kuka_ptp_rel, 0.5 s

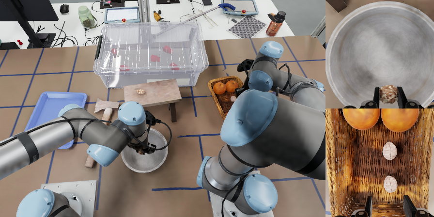R joints 61 -91 122 -121 -90 -41, 440 -468 131, 1 0 -100, 20 -98 0, 46. L joints -129 -80 -129 -62 90 -16, 203 36 137, 0 0 -100, -40 -92 0, 27. Camera -82 -43 935, 52 -3 -85, -6 -100 -1

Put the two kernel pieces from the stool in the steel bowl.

R: PTP_REL {A1 -0.28, A2 0.29, A3 0.11, A4 -0.49, A5 0.06, A6 -0.39}
R: GRIP(45.9)
L: PTP_REL {A1 -0.09, A2 0.09, A3 -0.09, A4 0.01, A5 -0.01, A6 -0.11}
L: GRIP(0.2)
